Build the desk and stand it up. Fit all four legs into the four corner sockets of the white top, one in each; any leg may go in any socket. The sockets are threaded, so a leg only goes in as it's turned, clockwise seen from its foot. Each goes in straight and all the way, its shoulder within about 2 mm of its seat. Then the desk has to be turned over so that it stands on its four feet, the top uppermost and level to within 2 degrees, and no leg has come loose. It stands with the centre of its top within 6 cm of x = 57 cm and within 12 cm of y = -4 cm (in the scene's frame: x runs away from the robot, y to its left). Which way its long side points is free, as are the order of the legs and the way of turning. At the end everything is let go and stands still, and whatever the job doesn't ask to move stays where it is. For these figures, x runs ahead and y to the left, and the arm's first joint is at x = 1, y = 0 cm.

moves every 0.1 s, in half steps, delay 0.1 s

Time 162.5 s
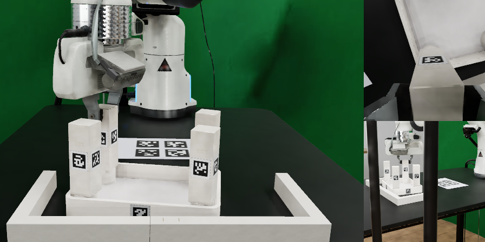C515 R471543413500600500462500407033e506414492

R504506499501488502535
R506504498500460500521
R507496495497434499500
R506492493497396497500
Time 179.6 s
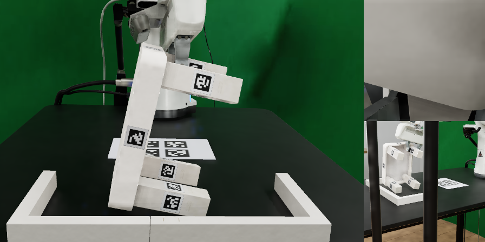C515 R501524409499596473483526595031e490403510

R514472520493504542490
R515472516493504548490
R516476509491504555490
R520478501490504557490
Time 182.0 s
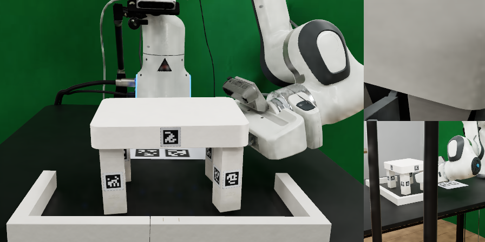C515 R514552416408525469467496594031e516436474

R496510480487492510490
R498510479488492507490
R498512479487492505490
R496508480490492506490
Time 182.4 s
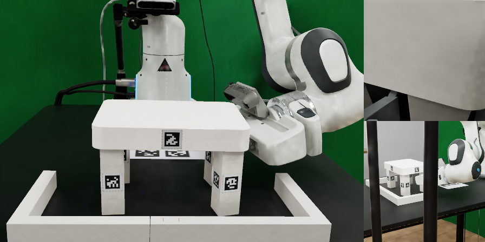C515 R514553416408523469467496594031e517438473

R496508480490492506490
R496508480491492506490
R496506480491492506490
R496506480491492506490
R496506480491492506490
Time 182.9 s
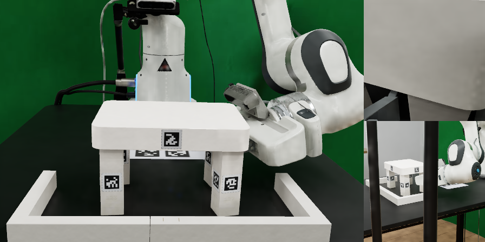C515 R514553415408522469467497594031e517439473

R498506484491492506490
R500504489494494502490
R502500495
R502500495
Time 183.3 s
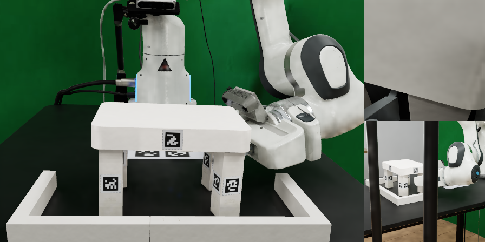C515 R513554414408520466465499594031e518440472

R503500497
hold
R502500499498498501539
R502500499498500501540
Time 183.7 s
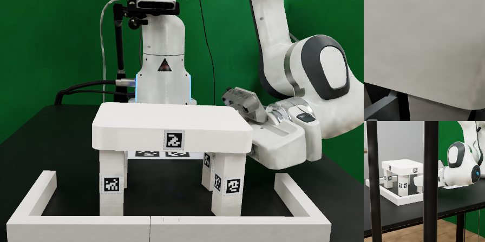C515 R514554413408519465464499593037e518440472

R501500502498500501532
R500494500497502499512
R500488500
R500486500
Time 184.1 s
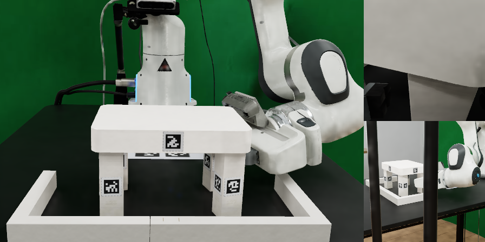C515 R514556413409519464464499593069e518441472

R498486501
R522482513
R546478523
R566470532501502497500
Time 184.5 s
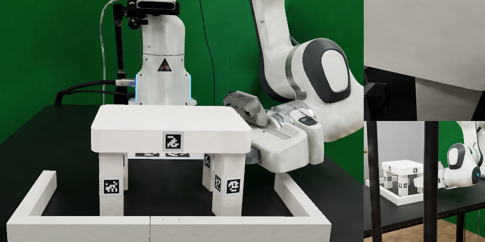C515 R516555412409519464463500593069e519441472

R576462541504504494500
R570446541509504486500
R560430537513506478500
R542410531519506467500
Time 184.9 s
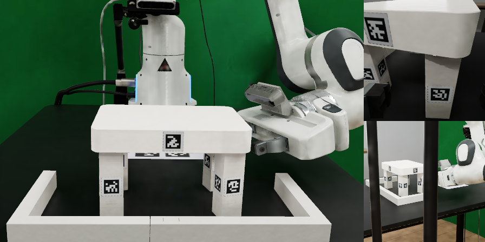C515 R528550416410524463462502593069e521436476

R531396529523504459500
R521388531525502454500
R513386534526502451500
R501418534521500466500
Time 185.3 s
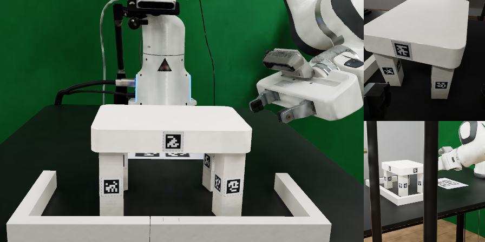C515 R536536417417546467464502593069e516425484

R491452532514500482500
R488484529512500491500
R489508526511502496500
R494512522511502496500
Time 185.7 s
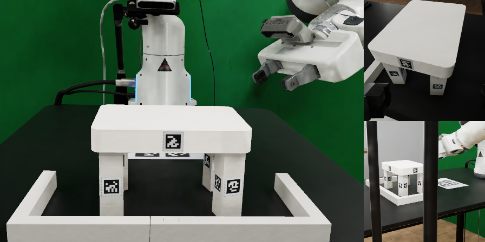C515 R536528419421552467463503593069e511417491

R494508517509502496500
R496504512507502497500
R496500506506502498500
R499496503
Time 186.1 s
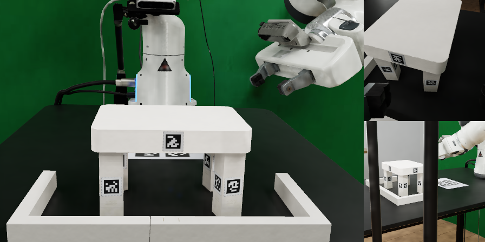C515 R535530421422554470464500593069e510416491

R500496500
R502494499
R502494499
R502494499
hold
